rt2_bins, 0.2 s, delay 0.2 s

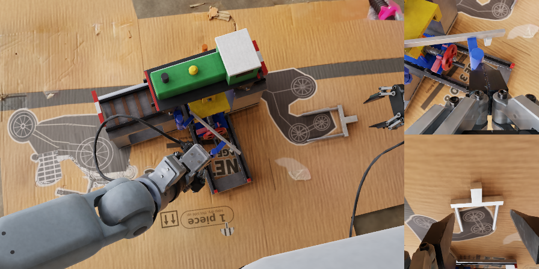R 377 -430 77, 13 43 -90, -99 5 -12, 61. L 335 -6 179, 35 -60 -72, -87 -50 0, 0. Camera 110 65 1206, 26 -6 -96, -22 -98 0

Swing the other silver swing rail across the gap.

0 128 128 128 128 128 128 99 141 115 128 122 125 127 255
